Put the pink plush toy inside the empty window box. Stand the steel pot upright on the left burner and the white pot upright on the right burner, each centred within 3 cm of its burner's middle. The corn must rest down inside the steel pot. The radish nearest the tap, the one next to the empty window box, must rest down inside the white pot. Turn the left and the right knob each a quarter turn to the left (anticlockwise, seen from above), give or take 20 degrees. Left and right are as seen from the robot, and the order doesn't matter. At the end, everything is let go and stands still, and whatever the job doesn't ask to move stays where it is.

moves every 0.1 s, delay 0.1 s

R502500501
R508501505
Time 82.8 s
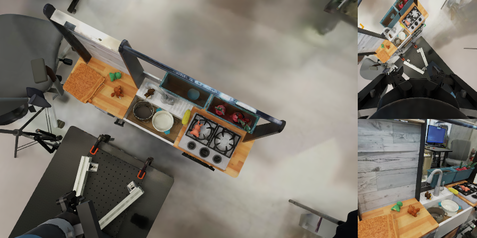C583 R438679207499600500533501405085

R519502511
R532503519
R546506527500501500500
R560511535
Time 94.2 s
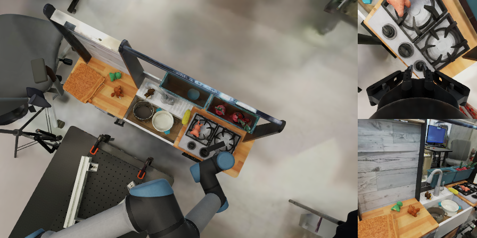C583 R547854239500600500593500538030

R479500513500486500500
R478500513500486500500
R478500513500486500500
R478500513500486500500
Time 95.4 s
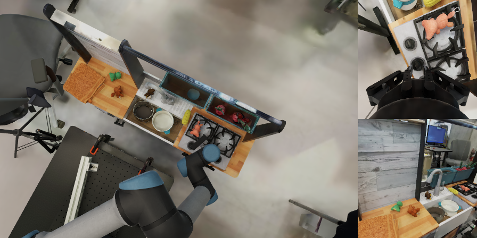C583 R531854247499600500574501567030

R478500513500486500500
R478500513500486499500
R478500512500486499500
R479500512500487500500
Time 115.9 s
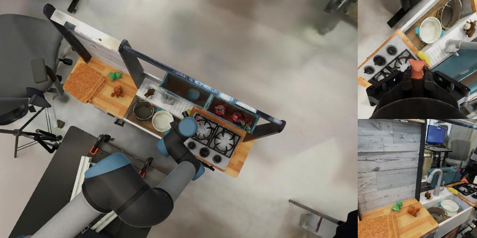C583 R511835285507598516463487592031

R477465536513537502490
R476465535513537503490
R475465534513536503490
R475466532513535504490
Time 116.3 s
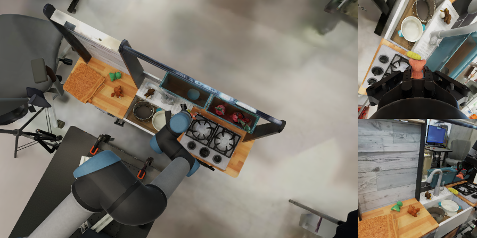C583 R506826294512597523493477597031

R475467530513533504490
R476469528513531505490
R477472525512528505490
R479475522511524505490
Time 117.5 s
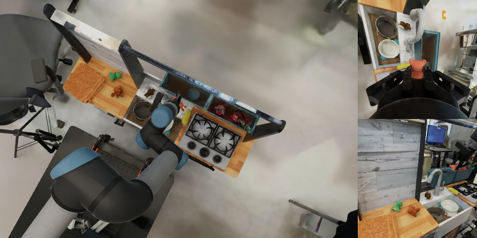C583 R495812306519592535543460581031

R498500501
R498500501
hold
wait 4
R501501506
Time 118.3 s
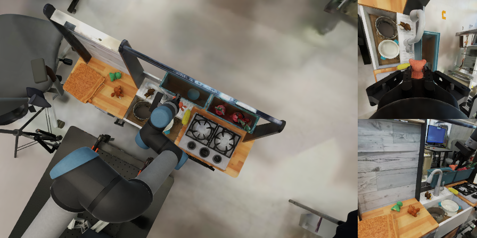C583 R495812307519592535543460581031

R503502512
R505503517
R507505520
R507506522
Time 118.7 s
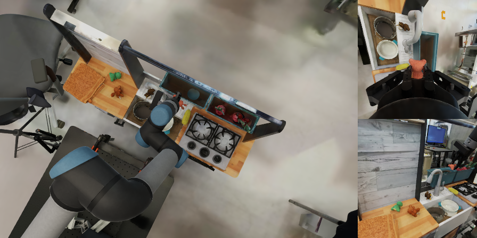C583 R495811309519591536543460581031

R507507522
R506507518
R506507518
R506507518
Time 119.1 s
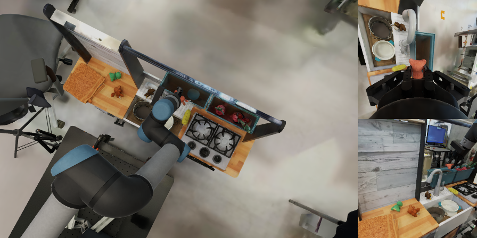C583 R497812314519591536543459581031

R506508520
R506508521
R507508522
R507508522
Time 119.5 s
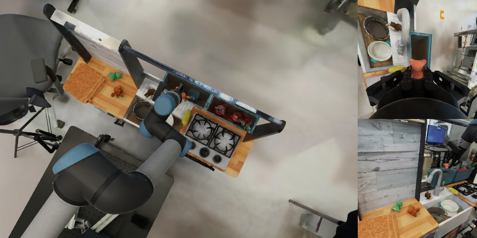C583 R499813319519591536543459581031

R506508518
R505509516
R505510515
R504511514
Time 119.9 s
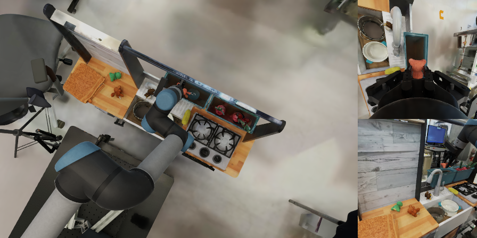C583 R500813324519591536543459581031

R503510511
R503512508
R502513506
R502514505
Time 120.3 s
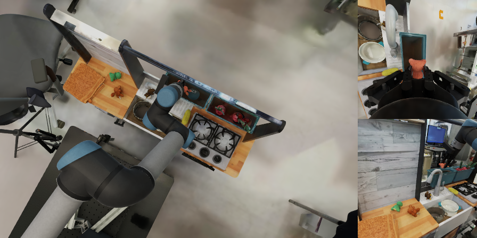C583 R501815327519591536543459581031

R501515504
R501514503
R501513502
R501513501
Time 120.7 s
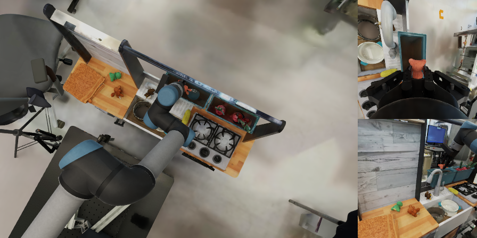C583 R501817328519591536543459581031

R500513500
R500512500
R500512500
R500511500
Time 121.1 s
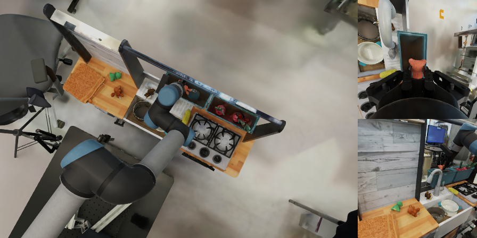C583 R501819329519591536543459581031

R500510500
R500510499
R500509499
R500509499
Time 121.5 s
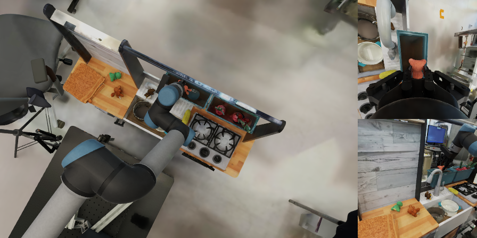C583 R501821329519591536543460581031

R500509499
R501509499
R501508500
R501508500
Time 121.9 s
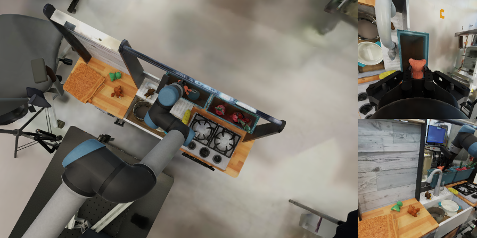C583 R501822329519591536543460581031

R500508500
R500508499
R500509499
R500508499
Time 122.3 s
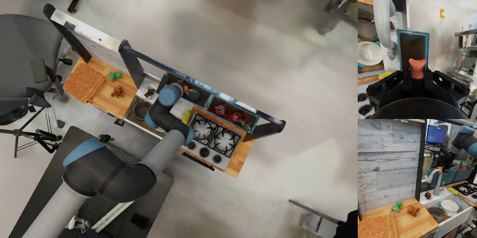C583 R501823329519591536543460581031

R500507499
R500506499
R500505499
R500504499
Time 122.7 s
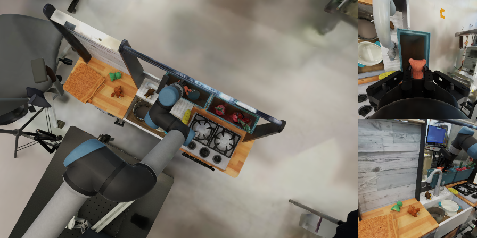C583 R501824329519592536543460581031

R501503499
hold
hold
hold
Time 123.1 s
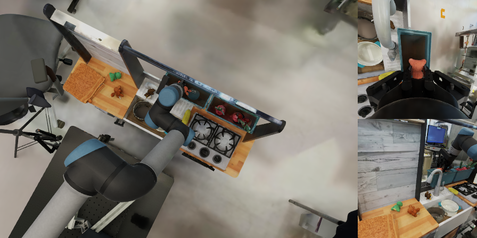C583 R501825329519592535543460581031

hold
hold
R501499500500500500518
R500499500500500500518
R500499500500500500518
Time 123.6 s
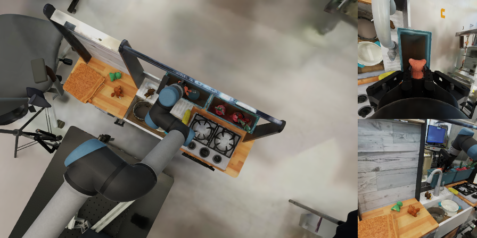C583 R501825329519592535543460581031

R500498500500500500518
R499493498500500500516
R497488495
R496482493
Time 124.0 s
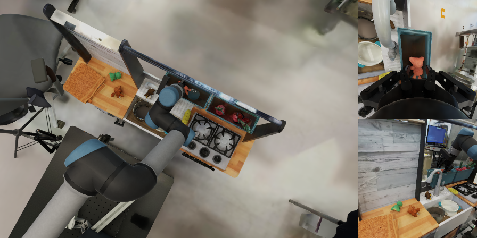C583 R501825329519592535543460581048

R496480493
R496479490500498499500
R496480488499496498500
R496480485499495498500
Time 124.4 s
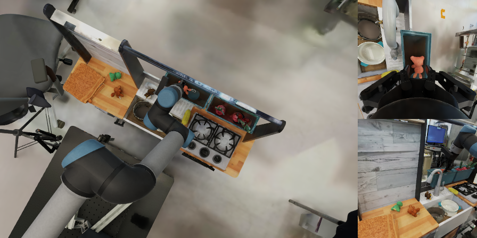C583 R500822327519592535543460581048

R495481483498494497500
R495481482498493497500
R495481481498493497500
R495481481498493497500
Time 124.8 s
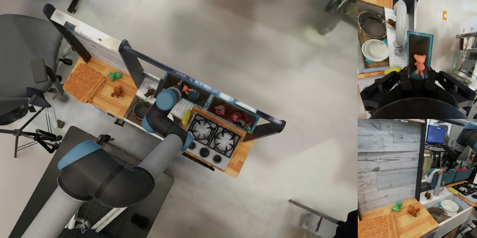C583 R499818323519592534538461584048

R495481481497493497500
R496484485498495497500
R497484485498494497500
R497484485498494497500
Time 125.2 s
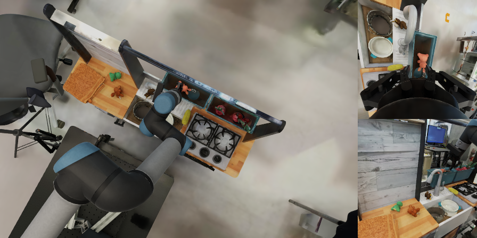C583 R498815318519592534533462587048

R496483483498494497500
R496482482498493497500
R495481481497493497500
R495481481497493497500
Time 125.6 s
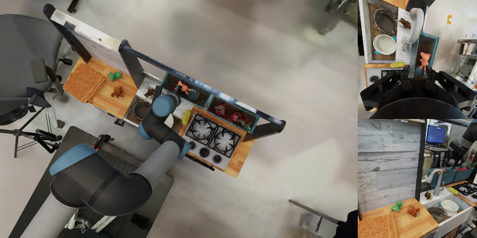C583 R497812314519593533527463589048

R495481481497493497500
R495481481497493497500
R496484485498495497500
R498488489499496498500
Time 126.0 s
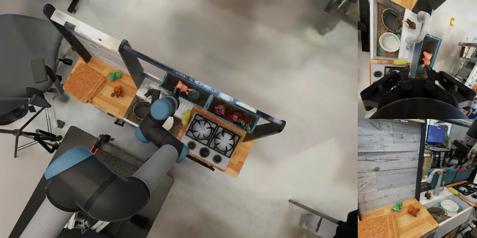C583 R495808310519593531521465591048

R499491493
R500494496
R500495498
R500495500
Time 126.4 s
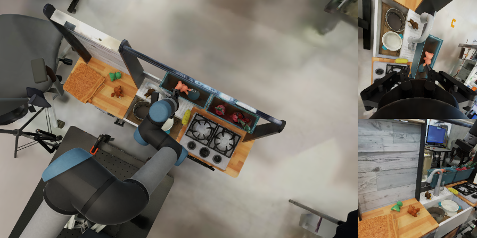C583 R495806308519593531519465592048

R500496500
R500496500
R500496500
R500496500
R500496500
R500496501
R500497501
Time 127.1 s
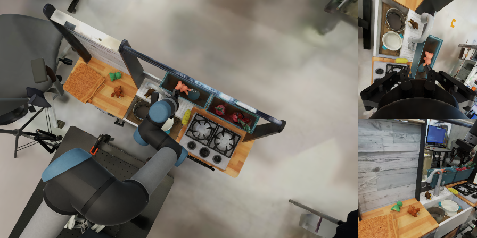C583 R495806308519593531518465592048

R500498501
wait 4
R500501500
R501504499499497499500
R502509498498494497500
R504515497496489495500
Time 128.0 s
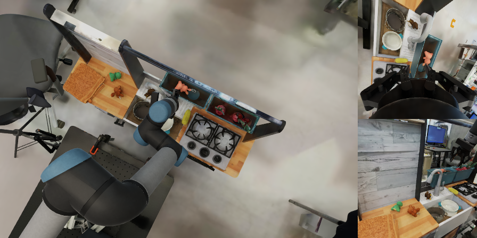C583 R495805308520593531518465592048

R506522496494485492500
R507529494493480490500
R509535493491476488500
R509540492490473487500
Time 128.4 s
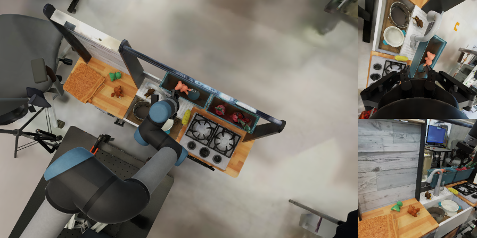C583 R496809307521593530505468595048

R509545490489470486500
R510548488487467485500
R509551486486465484500
R509553485485463484500
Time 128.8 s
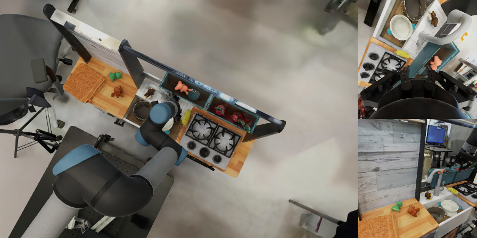C583 R498818305525593528478477595048

R509554483484462483500
R508555482483462484500
R508554481483463484500
R507553480483463485500
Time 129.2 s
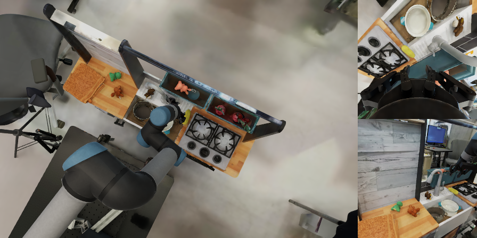C583 R500830302530592525448494585048

R506551480483465486500
R504549480483466487500
R503546480484469488500
R502542481485471489500
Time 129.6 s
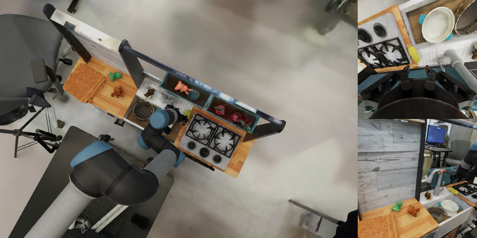C583 R502842297534592521425513565048

R502538482486475490500
R501532484488478492500
R501527487490483493500
R501520490493488495500
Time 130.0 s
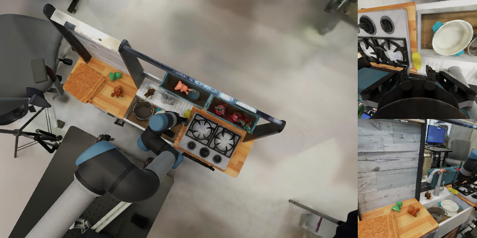C583 R502850293537591519414526545048

R500514493495492497500
R500510495497496498500
R500507496
R500505497
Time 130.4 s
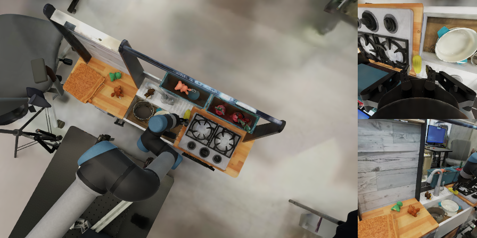C583 R502853292539590518412530537048

R500505498
R499504498
R499504498
R499503499
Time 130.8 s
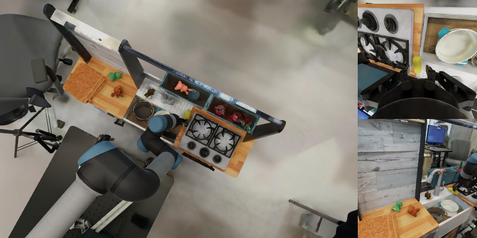C583 R503854292539590517412531536048

R499503499
R499503499
R499503499
R499503499
R499502499
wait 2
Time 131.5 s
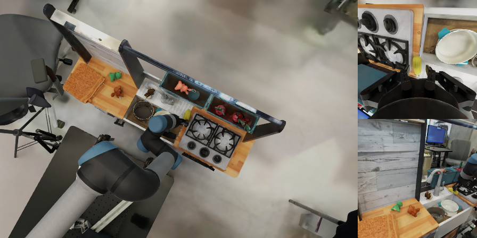C583 R502854291539590517412531536048

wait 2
R502503501500500501495
R503507502499500501495
R504509502499500501495
R505511503
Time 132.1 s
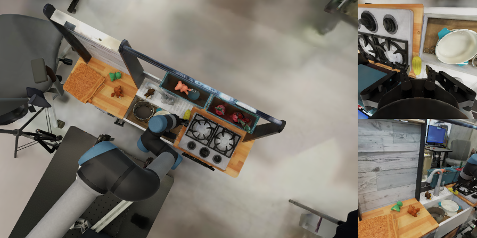C583 R503855291539591517412531536047

R505511502
R505510502499500501500
R505509502
R505509501
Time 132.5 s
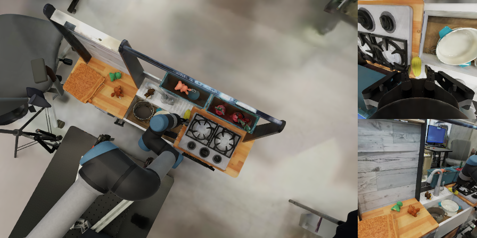C583 R503858292538591516412531536043

R505508501499500502500
R504507501
R504506501
R503506501
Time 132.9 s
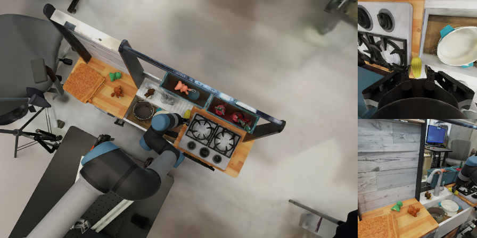C583 R504859293537591516411530535043

R503505501
R503505500
R503505500
R503504500
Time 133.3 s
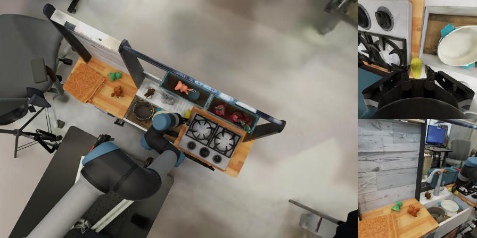C583 R505861293537592516411530535043

R503504500499500501500
R503504500
R503504500
R503504500
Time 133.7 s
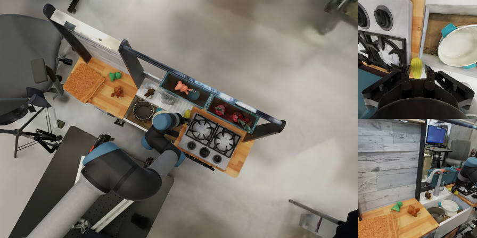C583 R505862293537592515411530535043

R503504500
R502504500
R502504501
R502503500
